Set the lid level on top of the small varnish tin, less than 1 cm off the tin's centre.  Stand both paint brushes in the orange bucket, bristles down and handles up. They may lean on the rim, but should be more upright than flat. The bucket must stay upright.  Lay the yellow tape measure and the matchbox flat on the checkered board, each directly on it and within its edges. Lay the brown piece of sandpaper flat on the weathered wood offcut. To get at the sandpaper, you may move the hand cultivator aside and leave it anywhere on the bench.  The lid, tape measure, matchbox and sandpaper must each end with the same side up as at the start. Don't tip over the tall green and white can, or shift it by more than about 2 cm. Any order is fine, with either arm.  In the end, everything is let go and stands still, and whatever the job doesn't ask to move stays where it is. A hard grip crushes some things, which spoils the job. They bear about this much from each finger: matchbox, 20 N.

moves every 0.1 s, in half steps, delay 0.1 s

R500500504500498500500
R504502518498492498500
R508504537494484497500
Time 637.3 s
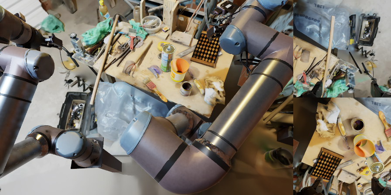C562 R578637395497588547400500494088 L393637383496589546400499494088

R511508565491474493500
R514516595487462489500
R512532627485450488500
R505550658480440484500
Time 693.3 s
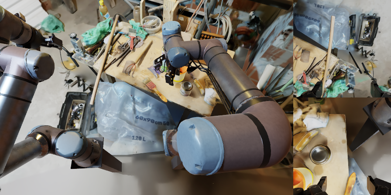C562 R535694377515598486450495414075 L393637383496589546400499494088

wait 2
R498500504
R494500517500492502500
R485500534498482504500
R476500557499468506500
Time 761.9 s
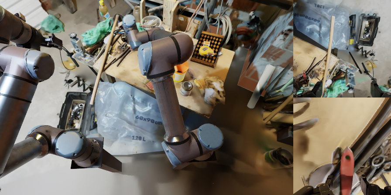C562 R468733489494591540400494499054 L393637383496589546400499494088

R500502498500500500460
R500500498500500500460
R500500500500500500460
hold
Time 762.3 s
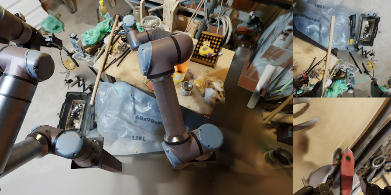C562 R468733488494591540400494499040 L393637383496589546400499494088

R500498500502500500460
R500498500502500500462
R500486500502500500463
R500476500500500500463
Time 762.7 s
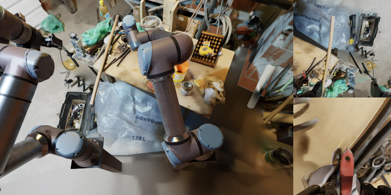C562 R468733488494591540400494499038 L393637383496589546400499494088

R500464500
R500454500
R500448502
R500446502
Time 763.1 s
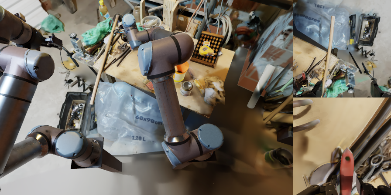C562 R468730488495591540400494499038 L393637383496589546400499494088

R500456502
R500468504
R500478504
R500486504
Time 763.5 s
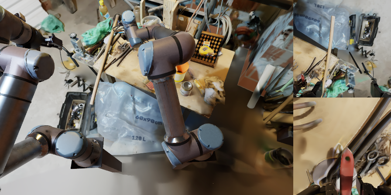C562 R468726488495592540400494499038 L393637383496589546400499494088

R500490504
R500492502
R500492502
R500494502
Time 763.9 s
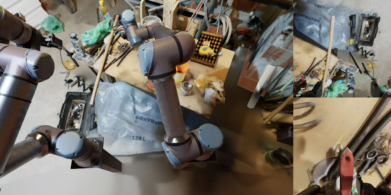C562 R468725488494591540400494499038 L393637383496589546400499494088

hold
hold
hold
hold
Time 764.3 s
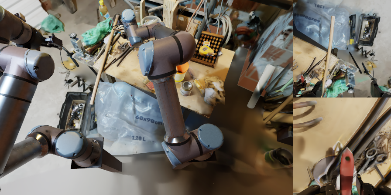C562 R468724489494591540400494499038 L393637383496589546400499494088

hold
R501488506
R504446520
R512388537
R521320550
R532264553
R529300541
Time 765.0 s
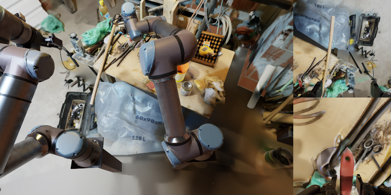C562 R469710493494591540400494499038 L393637383496589546400499494088

R536280532
R540276518
R541280510
R536312502
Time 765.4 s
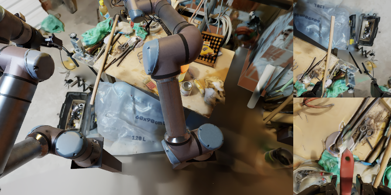C562 R474680497494591540400494499038 L393637383496589546400499494088

R526368497
R518420496
R510458497
R506480497
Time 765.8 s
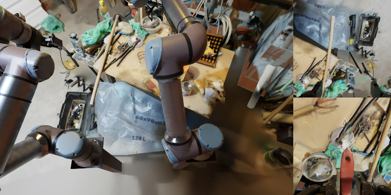C562 R476668497494591540400494499038 L393637383496589546400499494088

R502492500
hold
hold
R508500497498502500490
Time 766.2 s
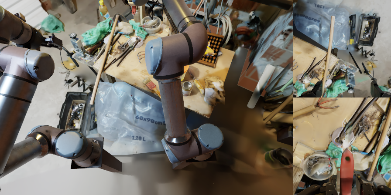C562 R477666497494591540400494499038 L393637383496589546400499494088

R529504487492504503490
R559506470483510506490
R597510445471516509490
R634514417457524515490
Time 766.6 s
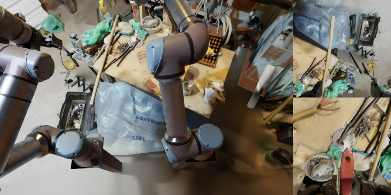C562 R481666495494593537400493502038 L393637383496589546400499494088

R663512386446530520490
R686508354436538527490
R694498320427546534490
R649496351442538526490
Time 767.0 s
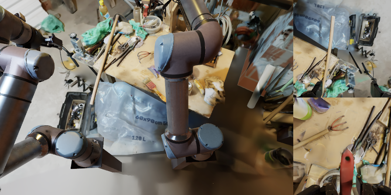C562 R504667478488598512403485520038 L393637383496589546400499494088

R645484328439544531490
R636472307435552535490
R633456277426562544490
R601462318442552536490
